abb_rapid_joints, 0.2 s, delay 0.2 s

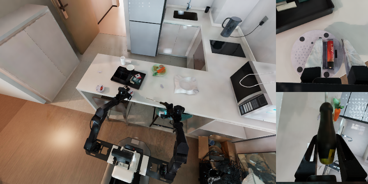R joints 6 114 -83 -1 23 -106, 498 -208 135, 76 49 -43, 32 30 90, 28. L joints -15 136 -102 2 -7 8, 568 148 60, 78 -34 -53, -44 -89 -8, 30. Camera 26 -81 1023, 51 14 -85, 28 -96 0
T_ROB_R: MoveAbsJ [6.2,114.5,-83.0,-1.4,23.3,-105.9], vmax, fine, tool0;
T_ROB_R: g_MoveTo 28.2;
T_ROB_L: MoveAbsJ [-15.5,136.0,-102.4,2.5,-7.0,8.0], vmax, fine, tool0;
T_ROB_L: g_MoveTo 30.3;

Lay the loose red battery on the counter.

T_ROB_R: g_MoveTo 0.0;
T_ROB_L: MoveAbsJ [-15.3,136.5,-99.8,-0.5,-7.2,8.1], vmax, fine, tool0;
T_ROB_L: g_MoveTo 29.5;
